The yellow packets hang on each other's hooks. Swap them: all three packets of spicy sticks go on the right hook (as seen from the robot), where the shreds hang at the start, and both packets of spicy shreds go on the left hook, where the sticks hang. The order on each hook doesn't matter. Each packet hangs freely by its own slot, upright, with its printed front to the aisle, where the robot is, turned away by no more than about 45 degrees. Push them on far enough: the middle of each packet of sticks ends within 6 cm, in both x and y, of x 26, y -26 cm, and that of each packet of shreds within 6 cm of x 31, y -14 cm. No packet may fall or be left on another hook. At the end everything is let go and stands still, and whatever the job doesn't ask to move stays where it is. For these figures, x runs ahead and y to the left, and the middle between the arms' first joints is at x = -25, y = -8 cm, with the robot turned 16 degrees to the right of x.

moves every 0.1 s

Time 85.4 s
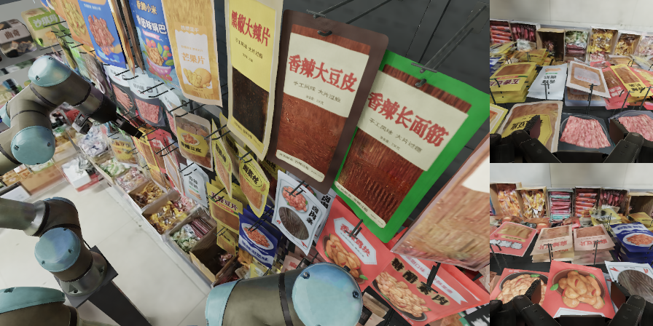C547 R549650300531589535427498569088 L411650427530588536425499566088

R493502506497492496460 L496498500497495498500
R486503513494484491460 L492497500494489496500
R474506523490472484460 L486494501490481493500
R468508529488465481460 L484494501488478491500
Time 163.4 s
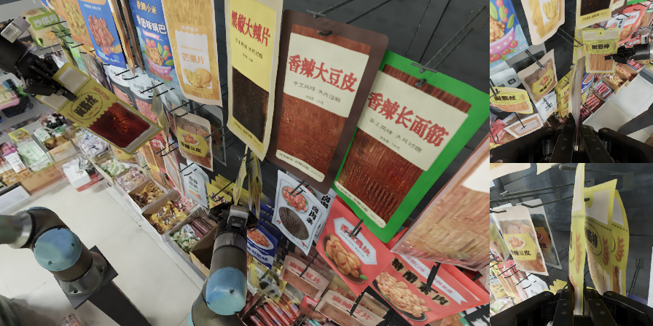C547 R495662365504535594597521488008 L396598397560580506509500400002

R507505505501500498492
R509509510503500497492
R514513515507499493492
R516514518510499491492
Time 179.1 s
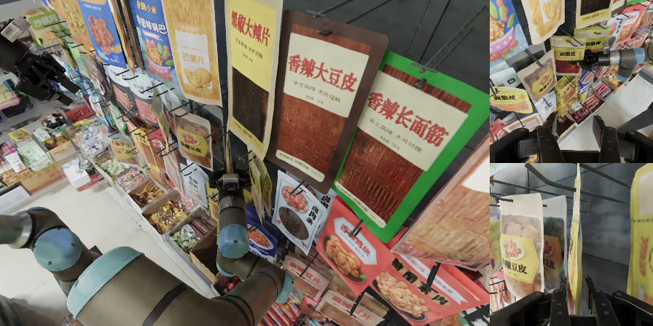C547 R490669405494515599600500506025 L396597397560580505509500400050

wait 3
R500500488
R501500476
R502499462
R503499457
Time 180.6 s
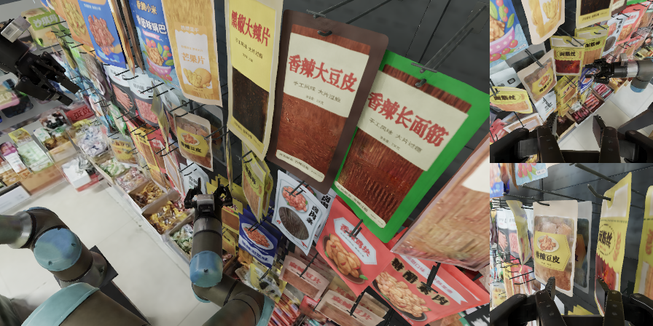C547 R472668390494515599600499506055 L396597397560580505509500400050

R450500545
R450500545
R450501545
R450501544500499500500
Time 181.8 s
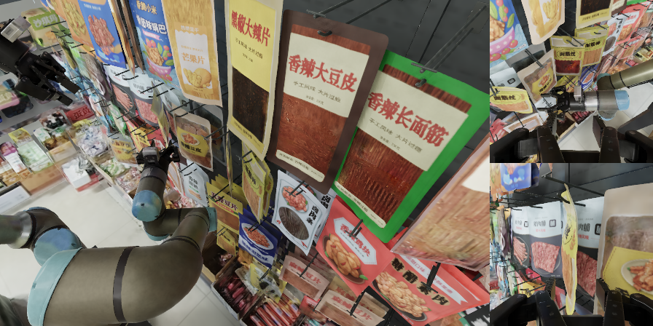C547 R429668432493514599600500507055 L396597397560580505509500400050

hold
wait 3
R499501512500500500491
R499501524500500500491
R498501534500499500469
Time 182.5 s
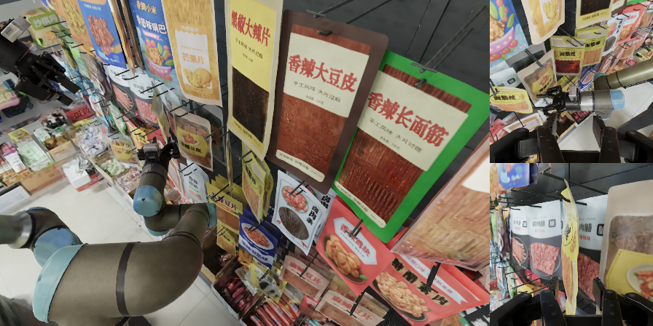C547 R429668438492514599600500508047 L396597397560580505509500400050

R498501535500498500477
R496502531500495500478
R494502526500492500492
R493501522500491500500
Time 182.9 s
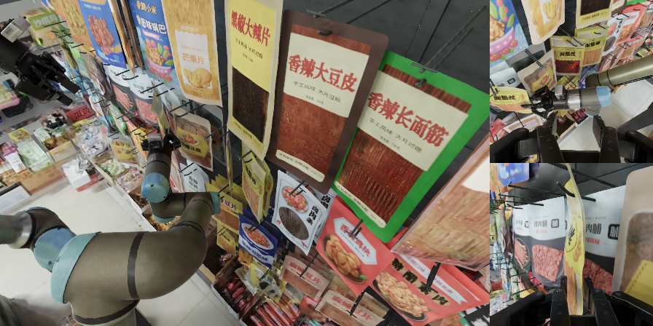C547 R427669447487514598599500513024 L396597397560580505509500400050

R494501521500491500500
R497501513500495500476
R500501505500498500476
R501500500500500499476
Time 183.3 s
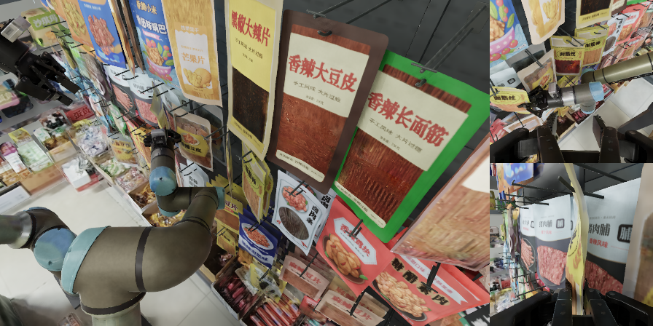C547 R425669453479514597598500521012 L396597397560580505509500400050

R501500500500500500487
R501500500500500500488
R501500500500500500488
hold
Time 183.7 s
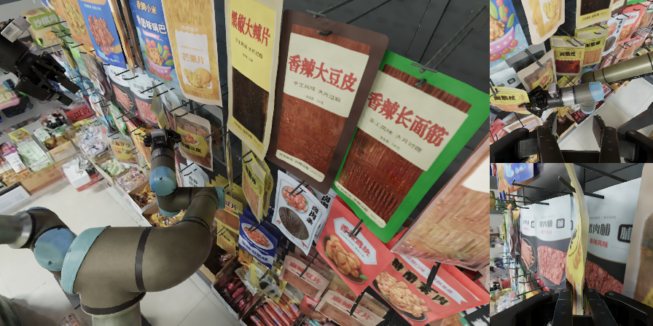C547 R425669453479514597598500521011 L396597397560580505509500400050

hold
hold
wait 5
R492498495497503505490
R485495491495506510490
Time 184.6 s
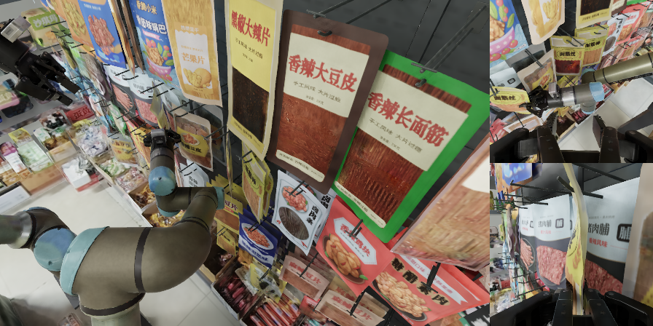C547 R424669452481515597598504519011 L396597397560580505509500400050

R475493487491506519490
R471491487490504523490
R469488487490503527490
R470486488491503527490
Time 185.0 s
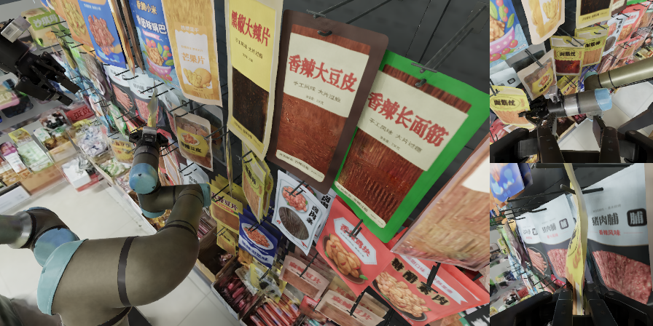C547 R414665447481521596593534511011 L396597397560580505509500400050

R470483490491503528490
R470481491492503528490
R471478491492503528490
R472476491493503528490
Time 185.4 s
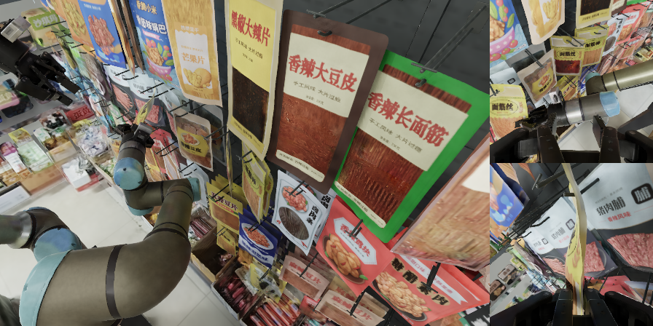C547 R404658444477523594575566502011 L396597397560580505509500400050

R473473492493503528490
R473470492494503528490
R482478495496502517490
R489486497499500507490
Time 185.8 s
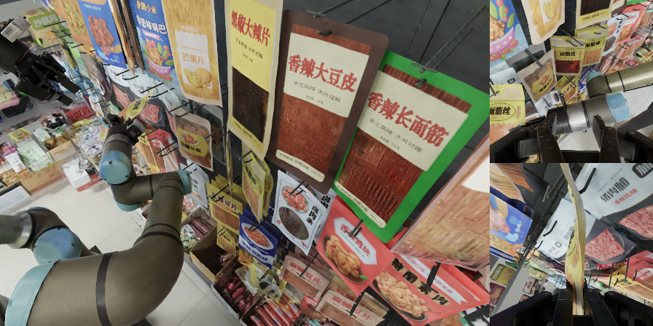C547 R397650442474523594553585495011 L396597397560580505509500400050

R492496496
R488498492
R482501486
R477503482
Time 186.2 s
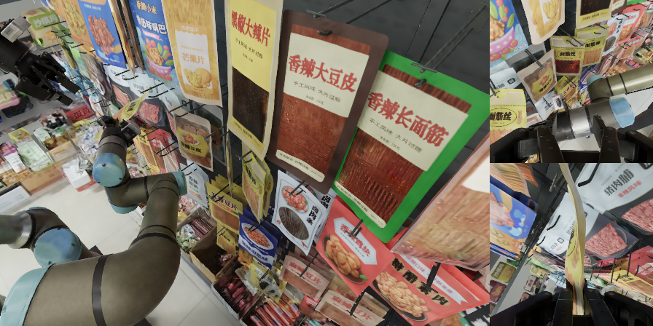C547 R392650439473522594553585495011 L396598397560580505509500400050

R480503471
R485504463
R498505451499500500490
R507504445
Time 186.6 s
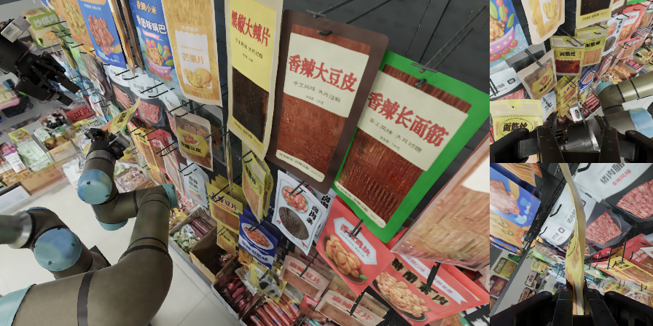C547 R388652427473523594553584495011 L396598397560580505509500400050

R524500446498500500490
R534497452497500501490
R543495456496500501490
R543496456495500501490
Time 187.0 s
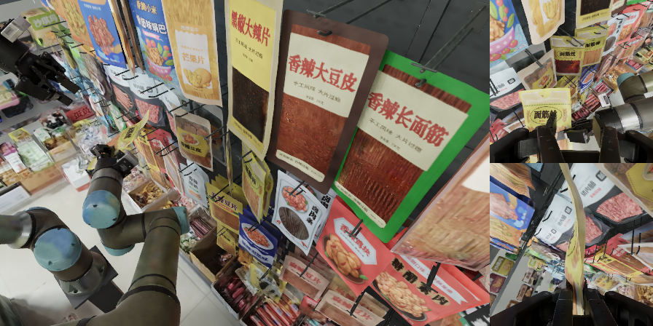C547 R399652408473526593553585491011 L396598397560580505509500400050

R543496456496500500490
R543496457496500500490
R543496457496500500490
R544496457495500500490
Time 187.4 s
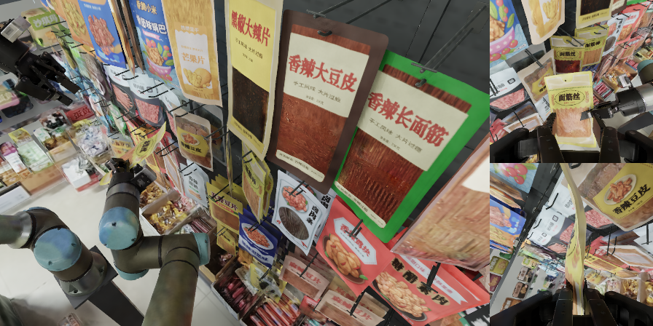C547 R417651390473533591552584485011 L396598397560580505509500400050

R546496459496500500490
R547495461497500500490
R551494472
R553492482
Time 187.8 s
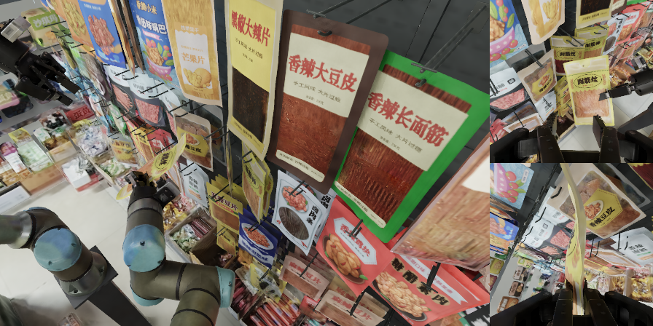C547 R435650377473536589552583482011 L396598397560580505509500400050

R545493501
R534494512
R522496517
R518496514
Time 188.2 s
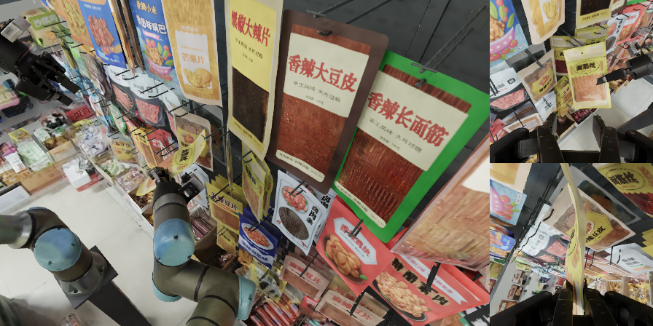C547 R446648379473536589552583482011 L396598397560580505509500400050

R509497508
R504498504
hold
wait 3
R503499503501502499490
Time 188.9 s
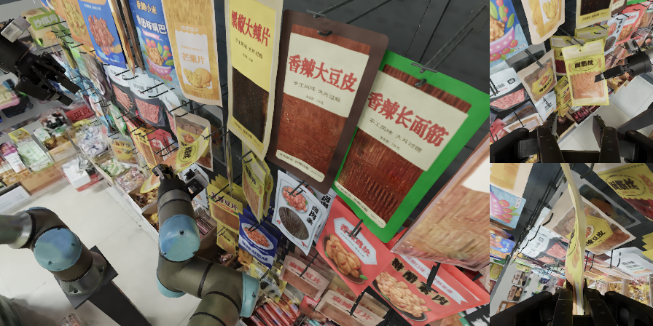C547 R449647381473536589552583482011 L396598397560580505509500400050

R506499506503503497490
R509498509502502498490
R510498509
R510498508
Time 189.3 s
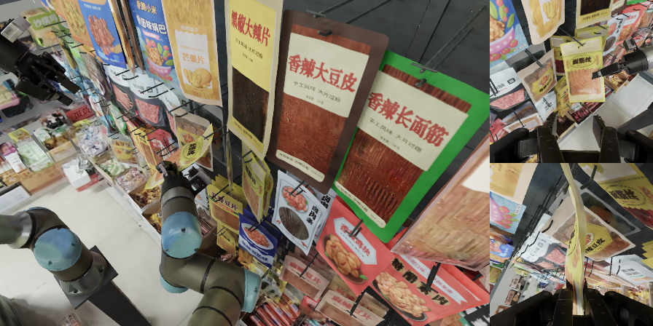C547 R452647384476535591554583483011 L396598397560580505509500400050

R508499506
R505500504
R504500502
R503502500
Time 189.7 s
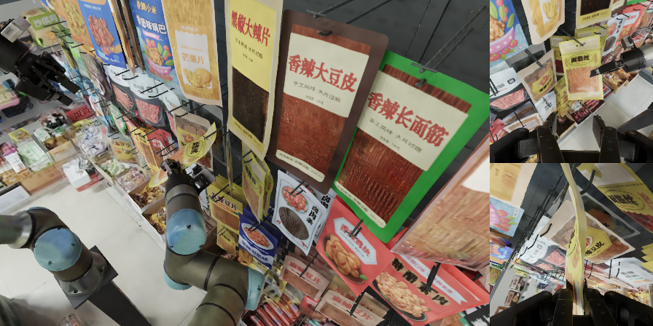C547 R454647386476535591554583483011 L396598397560580505509500400050

R503503499
R503504499
R503504500
R510513501502497490490
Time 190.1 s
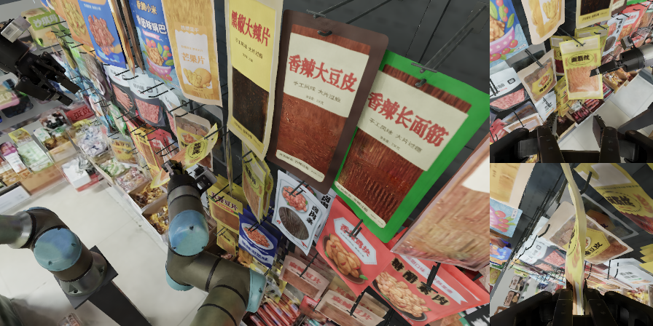C547 R455648385476535591555582483011 L396598397560580505509500400050

R517522501504494480490
R524528502505492472490
R524526503505493472490
R526525506506494473490
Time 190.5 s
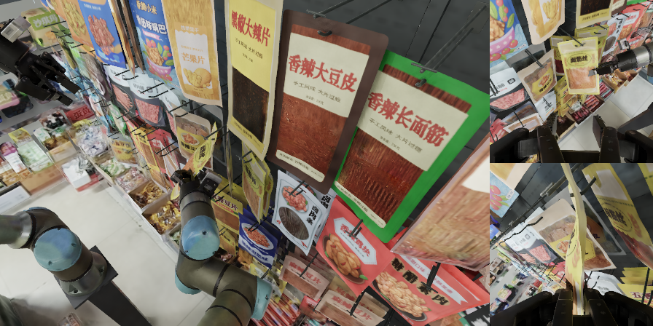C547 R463657386479537591580560494011 L396598397560580505509500400050

R527523507507496473490
R528521510509497474490
R527519512511497474490
R527517516513499475490
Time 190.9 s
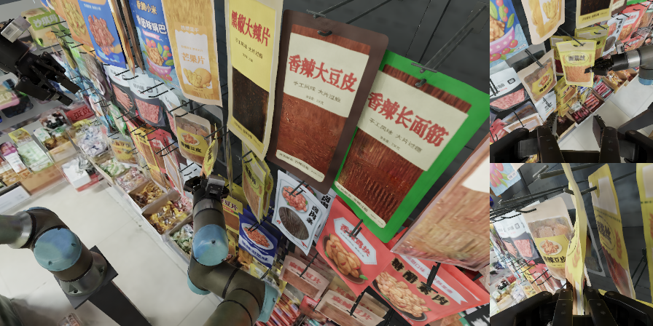C547 R473664390487531594595530503011 L396598397560580505509500400050

R526514518515500476490
R525511520516502479490
R525509521516502480490
R520505518511501487490
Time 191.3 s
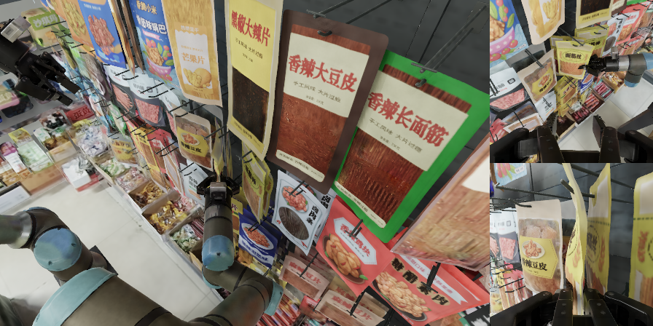C547 R482668398495514599600502505011 L396598397560580505509500400050

R516503515505500494490
R511501512502499499490
R512500512502499498490
R507500507
